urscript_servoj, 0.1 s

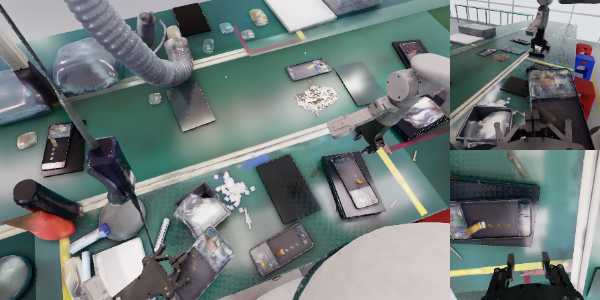R joints 133 76 -141 -105 11 27 79, 356 -394 118, 0 -4 -100, 100 -5 0, 38. L joints 57 38 -40 -134 -50 11 -66, 217 162 211, 37 -92 -13, -91 -38 15, 2. Camera 131 100 789, 44 -15 -89, -33 -94 0
servoj([2.3137, 1.3333, -2.4530, -1.8262, 0.1864, 0.4715, 1.3837]) # right
rq_move(116) # right
servoj([0.9994, 0.6701, -0.7039, -2.3374, -0.8794, 0.1868, -1.1559]) # left
rq_move(247) # left

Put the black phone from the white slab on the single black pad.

rq_move(112) # right
servoj([0.8519, 0.8657, -0.4127, -2.3388, -0.8657, 0.1257, -1.0295]) # left
rq_move(255) # left
